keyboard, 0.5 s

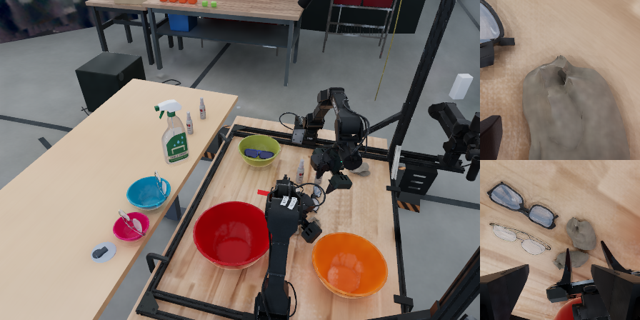R 291 819 862, -25 97 -5, 24 1 -97, 73. L 243 942 794, 63 69 36, 48 1 -88, 70. Camera 981, 0 64 77, 100 0 0

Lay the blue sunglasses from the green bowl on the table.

L> a3 r12 s2 z10
